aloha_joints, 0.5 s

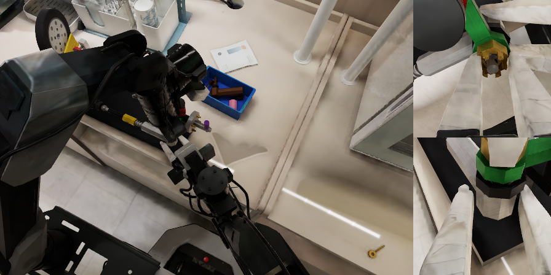R joints 55 156 -75 -69 7 -4, 340 202 69, 46 87 -18, 89 -46 5, 31. L joints -20 125 -95 59 -2 9, 341 205 123, 1 0 -100, -48 -87 0, 22. Camera 145 13 695, 35 17 -92, 44 -90 0
[-0.349, 2.186, -1.663, 1.036, -0.029, 0.161, 0.22, 0.959, 2.715, -1.308, -1.208, 0.120, -0.068, 0.32]

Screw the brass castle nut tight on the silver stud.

[-0.353, 2.186, -1.667, 1.039, -0.026, 0.143, 0.36, 0.956, 2.709, -1.315, -1.200, 0.122, -0.058, 0.46]
